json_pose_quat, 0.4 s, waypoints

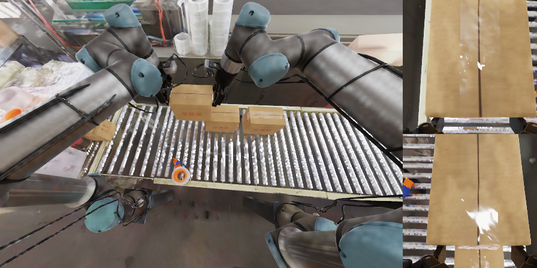R 531 11 293, 0 26 -97, 100 0 0, 88. L 530 226 289, 0 -16 -99, -100 0 0, 88. Camera 148 27 740, 39 6 -92, 8 -100 -4
{"right": {"position": [0.531, 0.011, 0.293], "rotation": [0.092, -0.699, -0.703, -0.092], "gripper": 0.088}, "left": {"position": [0.530, 0.226, 0.289], "rotation": [0.058, 0.706, -0.704, 0.055], "gripper": 0.088}}

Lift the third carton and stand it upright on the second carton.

{"right": {"position": [0.530, -0.015, 0.299], "rotation": [0.096, -0.697, -0.704, -0.097]}, "left": {"position": [0.532, 0.186, 0.296], "rotation": [0.060, 0.703, -0.706, 0.060]}}
